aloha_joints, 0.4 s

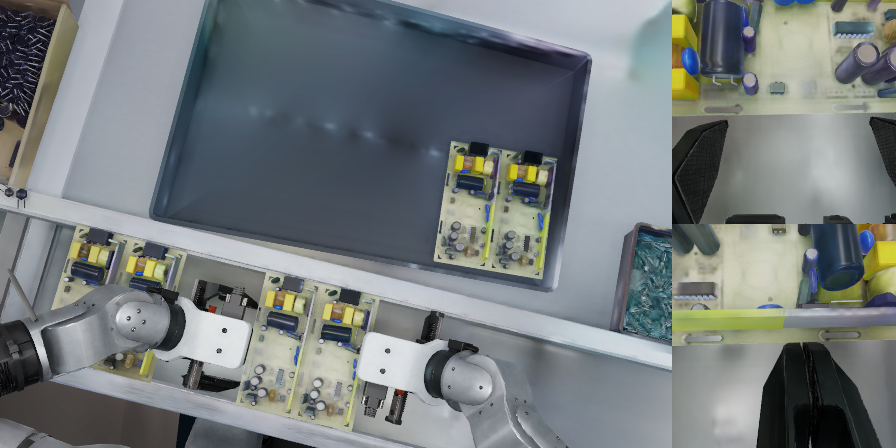R joints -18 -52 38 -40 9 45 45, 163 -40 36, 5 64 -77, 100 -1 5, 0. L joints -24 89 -55 -36 -30 13 -33, 139 102 38, 0 -62 -79, -100 0 0, 81. Camera 152 -1 851, 18 4 -98, 23 -97 0
[-0.424, 1.545, -0.952, -0.626, -0.529, 0.228, -0.574, 0.99, -0.323, -0.901, 0.659, -0.701, 0.153, 0.781, 0.792, 0.00]

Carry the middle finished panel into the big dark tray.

[-0.456, 1.592, -0.913, -0.715, -0.609, 0.240, -0.582, 1.00, -0.360, -0.896, 0.619, -0.789, 0.196, 0.854, 0.819, 0.00]
